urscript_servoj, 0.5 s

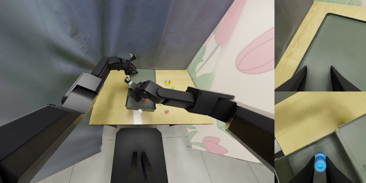R joints -40 21 79 -109 -41 -25 62, 452 53 230, 31 47 -83, 83 -55 0, 18. L joints 43 -12 -27 52 23 -61 -35, 660 35 226, 23 -75 -62, -96 -28 -1, 40. Torso joints 0. Base. Camera 216 26 672, 49 -1 -87, 0 -100 0
servoj([-0.6966, 0.3656, 1.3855, -1.9081, -0.7084, -0.4352, 1.0821]) # right
rq_move(210) # right
servoj([0.7428, -0.2095, -0.4666, 0.9147, 0.4003, -1.0605, -0.6147]) # left
rq_move(152) # left
set_torso([0.000])
set_base([0.000, 0.000, 0.0000])

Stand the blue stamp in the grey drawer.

servoj([-0.6966, 0.3417, 1.3993, -1.8549, -0.7266, -0.4316, 1.1114]) # right
rq_move(245) # right
servoj([0.7357, -0.2064, -0.4719, 0.9067, 0.4062, -1.0611, -0.6343]) # left
set_base([0.000, 0.000, -0.0002])
